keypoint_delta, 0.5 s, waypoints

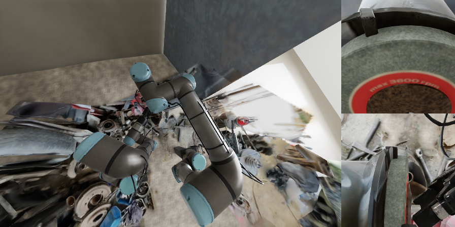R -45 621 256, 10 99 4, -92 11 -37, 0. L -54 712 254, 48 1 88, 0 100 -1, 87. Camera 1135, 12 96 26, 99 -12 0

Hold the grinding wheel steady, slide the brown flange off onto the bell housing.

R500500500496500498504499502 L511500506
